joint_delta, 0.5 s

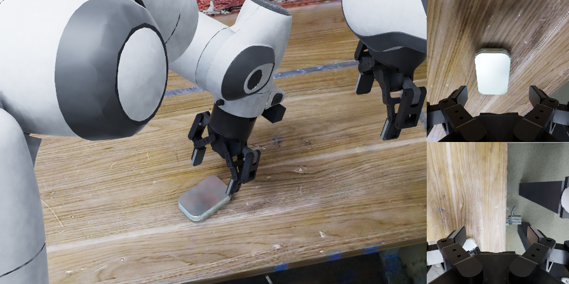R joints 1 -40 0 -153 1 113 46, 334 -246 313, 0 2 -100, -100 1 0, 85. L joints -15 31 -22 -110 21 118 -35, 454 -41 77, -18 30 -94, -87 -49 0, 85. Camera -149 97 859, 65 -15 -74, -22 -97 0

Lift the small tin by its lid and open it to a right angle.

L490544513521521522499500
